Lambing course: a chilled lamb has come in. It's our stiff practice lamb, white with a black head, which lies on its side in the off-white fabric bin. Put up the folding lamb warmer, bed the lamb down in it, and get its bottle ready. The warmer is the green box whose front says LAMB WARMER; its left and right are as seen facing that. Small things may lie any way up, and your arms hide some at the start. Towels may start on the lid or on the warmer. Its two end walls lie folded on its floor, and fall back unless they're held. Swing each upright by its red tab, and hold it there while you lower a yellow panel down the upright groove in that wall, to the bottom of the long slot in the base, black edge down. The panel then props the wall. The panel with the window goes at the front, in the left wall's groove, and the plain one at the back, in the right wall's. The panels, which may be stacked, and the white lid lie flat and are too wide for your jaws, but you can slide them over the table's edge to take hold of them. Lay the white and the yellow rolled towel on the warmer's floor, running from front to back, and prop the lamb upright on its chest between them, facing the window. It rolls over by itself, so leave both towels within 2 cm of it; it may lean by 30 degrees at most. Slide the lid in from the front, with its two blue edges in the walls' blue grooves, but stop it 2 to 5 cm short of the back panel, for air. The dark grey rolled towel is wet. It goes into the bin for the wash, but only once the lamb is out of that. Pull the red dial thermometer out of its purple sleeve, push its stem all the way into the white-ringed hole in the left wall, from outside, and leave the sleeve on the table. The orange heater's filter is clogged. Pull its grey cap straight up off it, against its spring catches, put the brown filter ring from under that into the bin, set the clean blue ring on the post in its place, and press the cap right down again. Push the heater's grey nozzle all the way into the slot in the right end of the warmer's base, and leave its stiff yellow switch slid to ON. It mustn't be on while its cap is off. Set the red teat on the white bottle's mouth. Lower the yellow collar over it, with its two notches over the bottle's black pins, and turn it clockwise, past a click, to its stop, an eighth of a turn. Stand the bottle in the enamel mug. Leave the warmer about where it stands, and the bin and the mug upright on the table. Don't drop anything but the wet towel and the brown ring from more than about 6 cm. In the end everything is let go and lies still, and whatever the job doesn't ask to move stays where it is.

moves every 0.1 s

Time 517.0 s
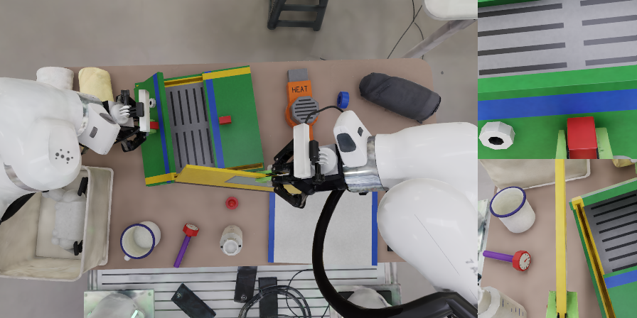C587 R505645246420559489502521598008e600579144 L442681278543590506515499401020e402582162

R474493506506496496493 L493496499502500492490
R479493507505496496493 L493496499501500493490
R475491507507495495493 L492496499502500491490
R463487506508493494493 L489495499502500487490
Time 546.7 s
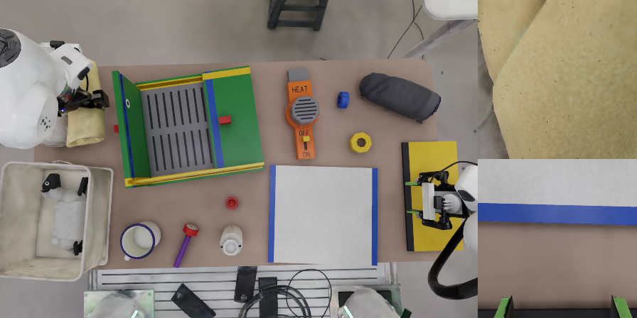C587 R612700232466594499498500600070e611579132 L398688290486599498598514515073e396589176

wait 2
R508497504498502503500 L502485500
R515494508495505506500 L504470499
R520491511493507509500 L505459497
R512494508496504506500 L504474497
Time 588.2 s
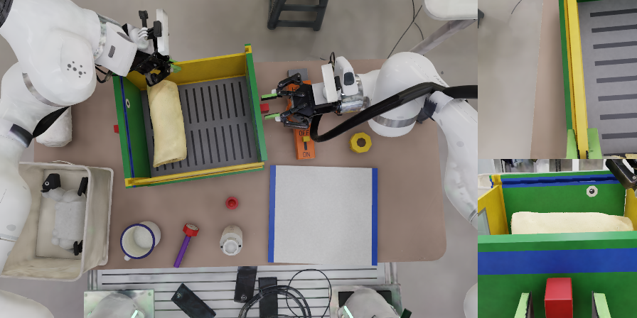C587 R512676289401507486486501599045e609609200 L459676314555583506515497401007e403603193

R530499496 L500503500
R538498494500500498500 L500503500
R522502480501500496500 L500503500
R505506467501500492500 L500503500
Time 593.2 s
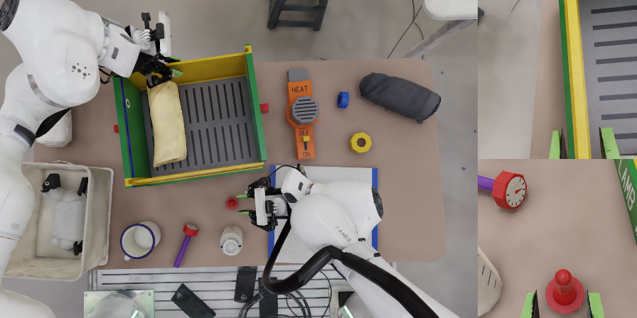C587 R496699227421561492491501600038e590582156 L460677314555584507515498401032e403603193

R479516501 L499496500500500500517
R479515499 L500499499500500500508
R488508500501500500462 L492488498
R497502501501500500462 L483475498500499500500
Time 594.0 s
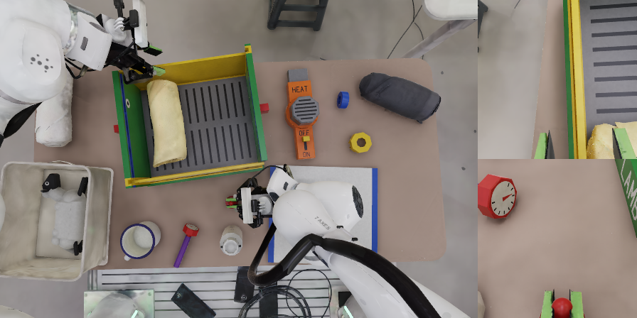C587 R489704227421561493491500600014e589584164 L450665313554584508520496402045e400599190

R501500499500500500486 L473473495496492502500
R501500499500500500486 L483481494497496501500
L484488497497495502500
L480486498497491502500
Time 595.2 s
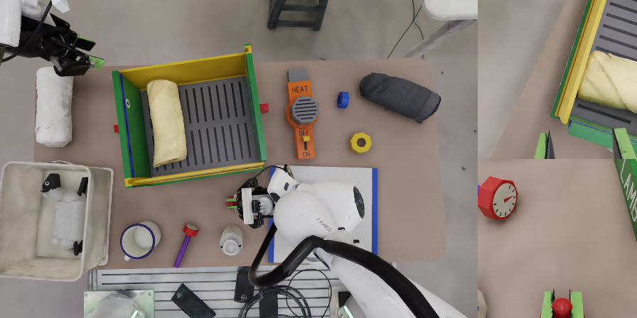C587 R490701227421561493491500600014e589584161 L424642308543589512553486416045e396592181

R500473500 L470484495495489503500
R500474499 L469486493495489503500
R501474500 L469494494494487504500
R501478500 L475498495495490503500
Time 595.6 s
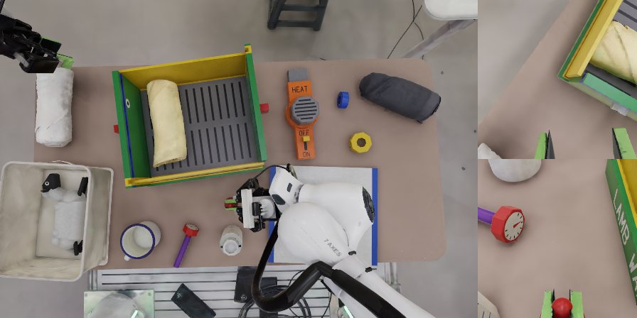C587 R489690227421561493491500600014e589581152 L411638306537592512567482428045e394591179

R501489499 L474501494495490503508
L472505494495487503508
R500503501 L474507495496490502506
L477511495496491502506
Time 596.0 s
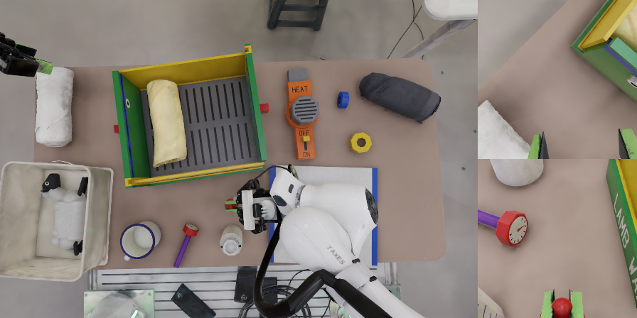C587 R490689227421561493491500600014e589581149 L400640303532594511578480441053e392590178

L476516495495489503506
L475517495496490503500
L477518496496490503507
L477521495496489503507
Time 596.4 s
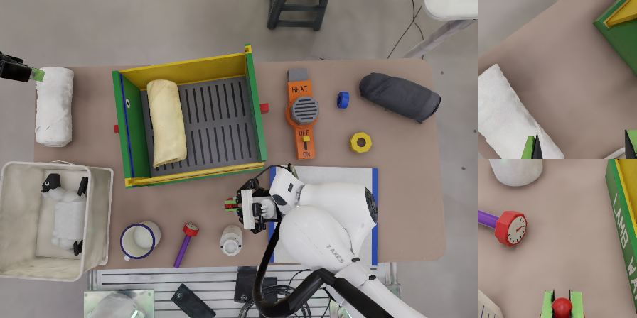C587 R490689227421561493491500600014e589581150 L390647301527596509588480456063e391590178

L476526496496489503505
L476527496496490503506
L477526495495490503506
L477526497496490503505
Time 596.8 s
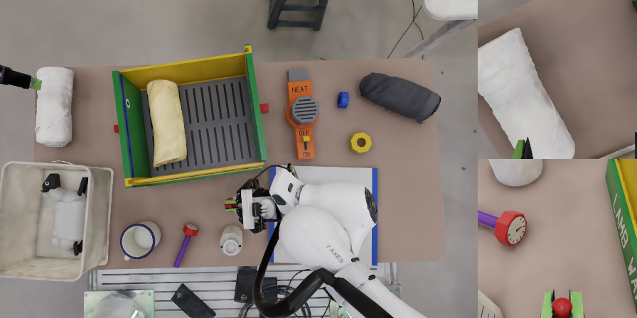C587 R490689227421561493491500600014e589581150 L380658299522597506594481472072e390590178

L485517499498494502500
L485517498498494502507
L482520496496491502507
L477527496496490502507
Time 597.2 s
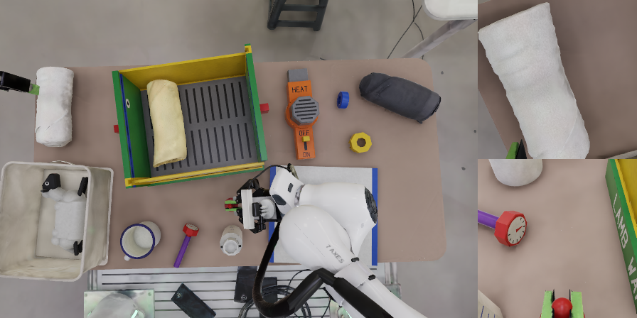C587 R490689227421561493491500600014e589581150 L372667297519598504597482484079e389591179

L485520499498494501500
L490512499498495502508
L490510498498495502508
L488514498498496502505
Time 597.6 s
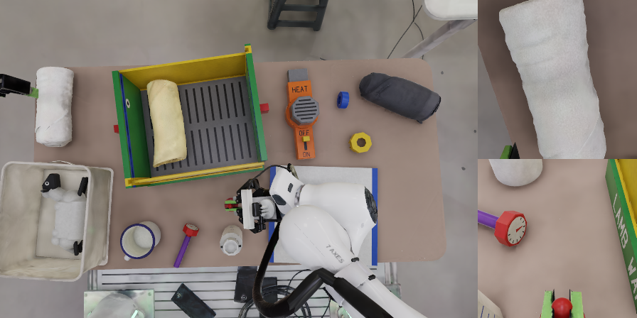C587 R490689227421561493491500600014e589581150 L367673296516599502598484493087e389592181

L491512499498496501500
L493508499498497501500
L494505500499498501500
L495506500499498501500
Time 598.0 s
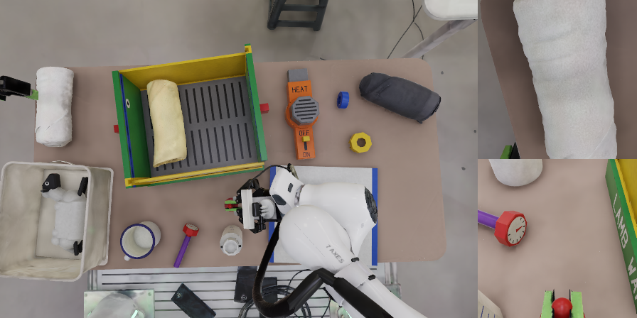C587 R490689227421561493491500600014e589581150 L364676296515599501599485497086e388593182

L495506500499498500500
L495506500499498500500
L495506500500498501500
L498503501
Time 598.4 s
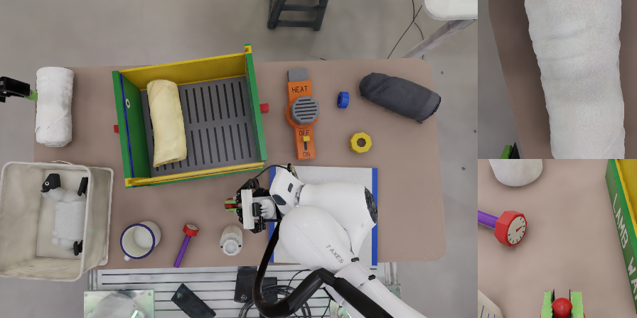C587 R490689227421561493491500600014e589581150 L362679295514599500599486500086e388594183

hold
hold
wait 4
R500486494500497500490 L502512500499499500500
R500472488500495500490 L505524500
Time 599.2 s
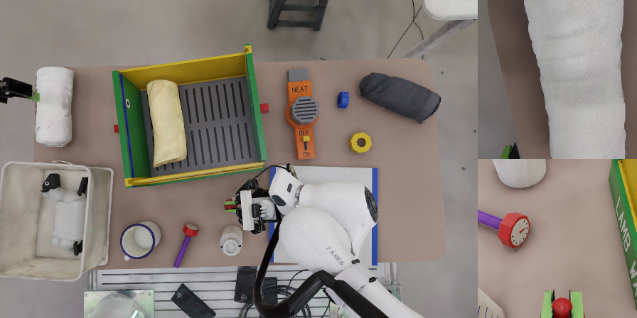C587 R489686226421561491488500599014e589581148 L362681295514599499599486501086e388594183

R502467487500495500490 L505528501500498500500
R503469486500495500490 L505525502
R503472485499494500490 L504521500
R502471487499494500490 L505521500
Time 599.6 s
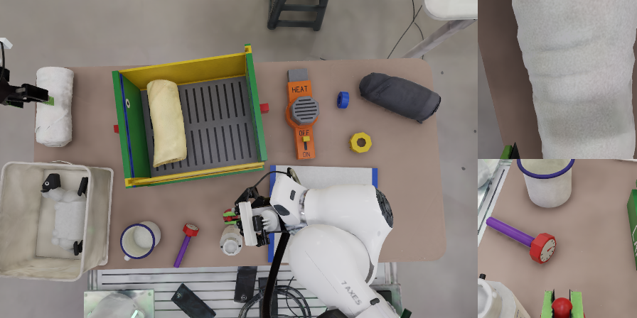C587 R490673221423561484481500598014e590580137 L364692295514599500599486503086e388595185

R501470484500494500490 L505522502
R501471481500494500490 L504521502
R503473483500495500490 L502519501
R503478477500494500490 L503521501
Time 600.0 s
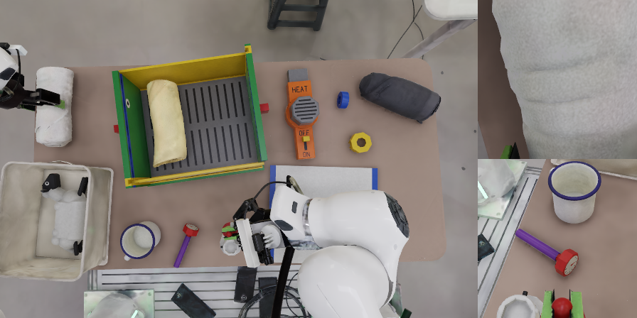C587 R490662213424562478472500596014e591580127 L366700295514599500599486503086e389597187

R502484470499493500490 L504521501
R502488473500495500490 L503518502
R502506482500497500490 L501509502501500499460
R502524487 L500501501501500499460
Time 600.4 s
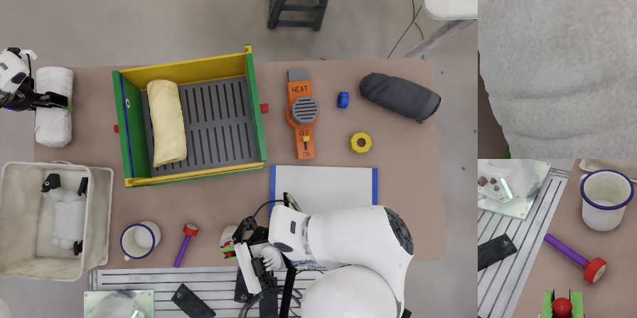C587 R491661204427562473466501594014e592581121 L367706295514599500599486503079e389598188

R501521494 L500498500500500499460
R499504499 L500501500500500500460
R498494499 L500501500500500500460
R500498498 L500501500500500500460
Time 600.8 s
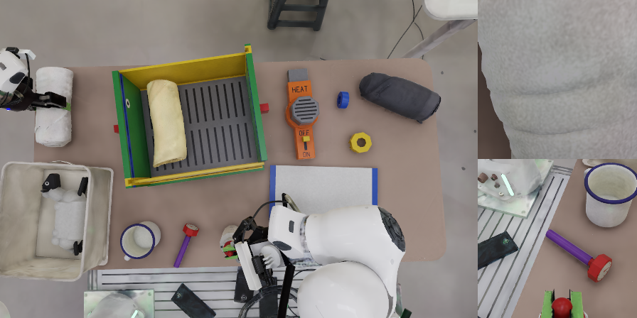C587 R491664203426562473466501594014e592580123 L367706295514599500599486503073e389598188

R501500498 L500501500500500500460
hold
L500487500
L500476500
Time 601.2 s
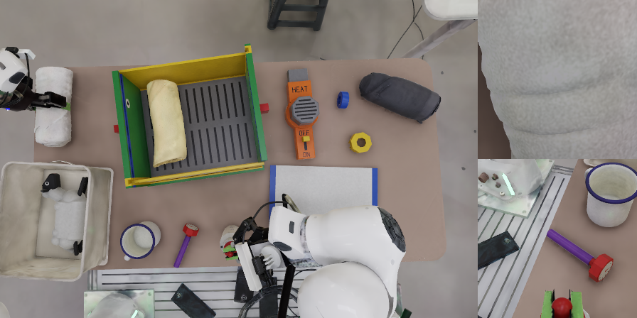C587 R491664203426562473466501594014e592580122 L367704295514599500599486503073e389598187

L500468500
L499480499
L499488500
L500489501
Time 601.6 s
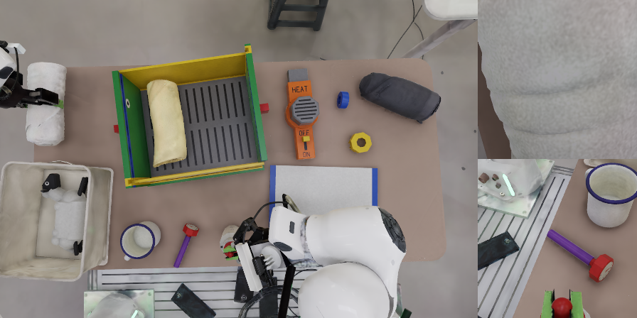C587 R491664203426561473466501594014e592581122 L367696295514599500599486503073e389596185

L500483501
L500485499
L499490499
L499491500
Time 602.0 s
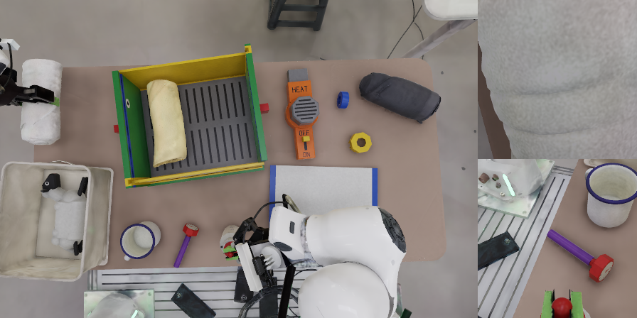C587 R491664203426561473466501594014e592581122 L367692295514599500599486503073e389595184

L499489500
L500488500
L500490499
L499494499
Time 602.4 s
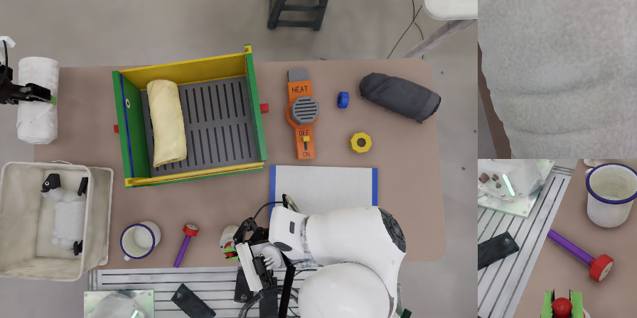C587 R491664203426561473466501594014e592581122 L367689296514599500599486503073e389594184

L499496500
L499497500
L500497500
L500497500
L500497500
L500498500
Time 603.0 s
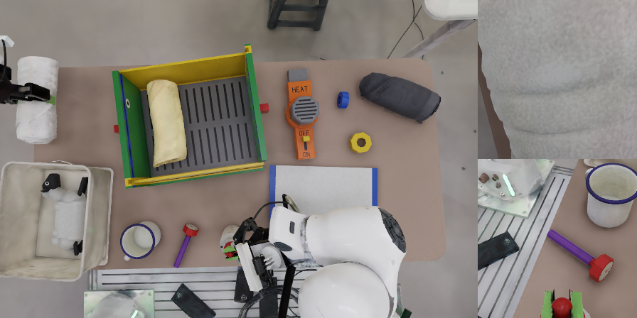C587 R491664203426561473466501594014e592581122 L367689296514599500599486503072e389594183

hold
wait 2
R499503500 L512490498
R498505500 L524481497
R497507500501500500490 L531476496500499500490
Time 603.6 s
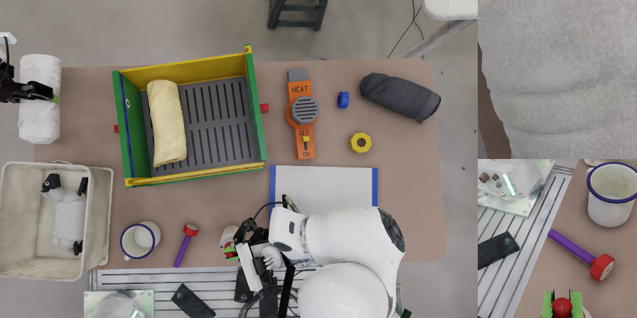C587 R491665203426561473466501594014e592580122 L373683295514599500599486503072e391593181

R497506501 L519486497
R498504500 L516489497
R499503501 L522485497
R499504501 L532477496500499500490
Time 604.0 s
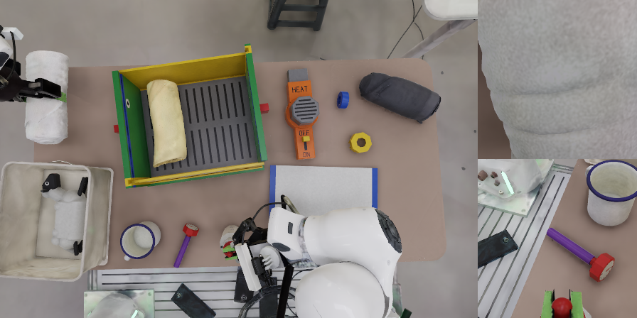C587 R490666203426562473466500594014e592580123 L383676294514599501599486504072e393590178

R499504501 L521484496
R499504501 L517488497
R499504501 L521485498
R499505501 L531477497500499500490
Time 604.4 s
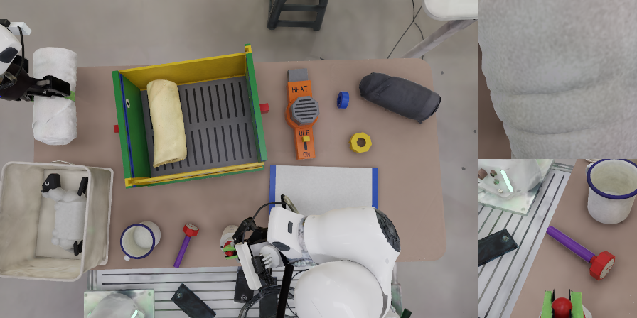C587 R491668203426562473466500594014e592580124 L392669293514599501599486505072e395588175

R498503501 L521483497
R499502501 L517487498
L521486498
L532478497500499499490
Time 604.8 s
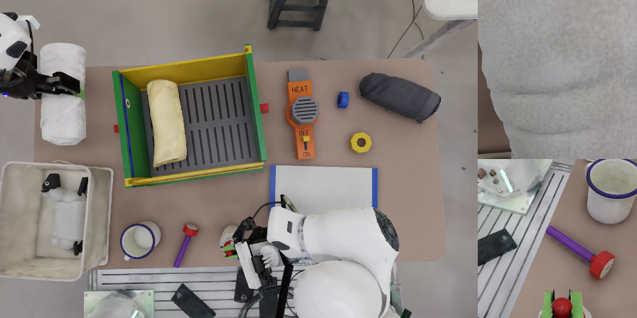C587 R490668203426561473466500594014e592580124 L402662292514599501599486506072e397587173

L521484497
L518488498
L523488499500499500490
L534481498
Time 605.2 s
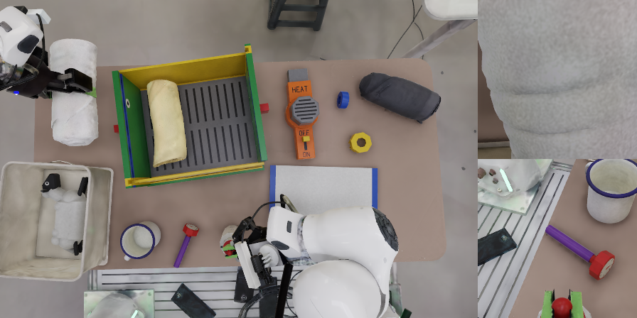C587 R490668203426562473466500594014e592580124 L412656291515599501599485507072e399586171

L522486497
L519490497
L525491498500499500490
L537487497
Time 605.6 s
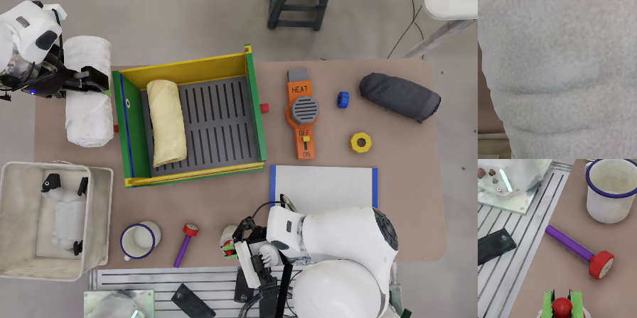C587 R490668203426562473466500594014e592580124 L423651290514599501599486508072e401585170

L525490497
L520494498500499500490
L526495498
L538493496500499500490
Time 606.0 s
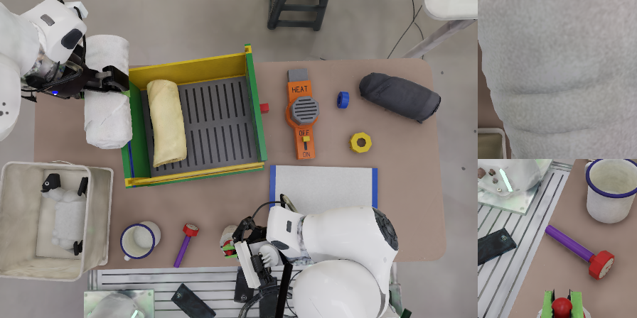C587 R490668203426562473466500594014e591580124 L434647288514599501599486509072e404586170

L526495498
L521499500
L527500499500499499490
L540500496
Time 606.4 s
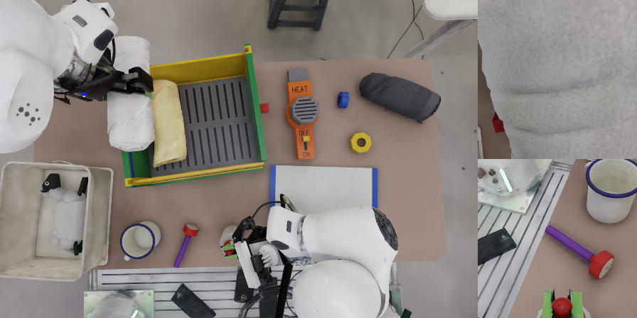C587 R490668203426562473466500594014e591580124 L446647287514599501598486510072e406586171

L527499498
L521502500500499500490
L526504500
L540505497500499500490
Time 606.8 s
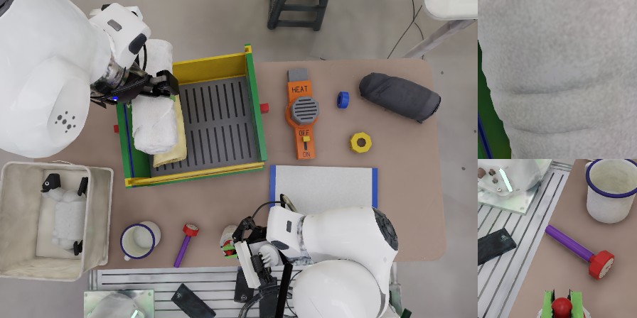C587 R490668203426562473466500594014e591580124 L458647285514599501598486511072e409587172

L528503499
L522503500
L526504499
L538506497500499500490
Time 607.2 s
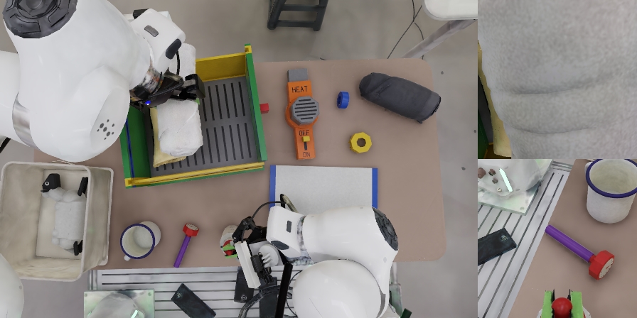C587 R490668203426562473466500594014e591580124 L470649284514599501598486512072e413589174

L528505499
L522506501
L525510499500499499490
L536514497
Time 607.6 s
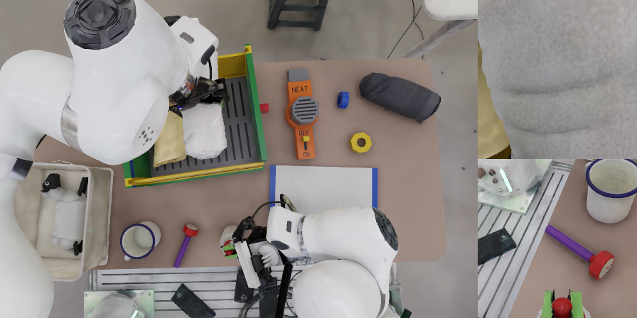C587 R490668203426562473466500594014e591580124 L481652283514599501598486514072e416591176

L523510499
L509515502
L505525502
L511533499
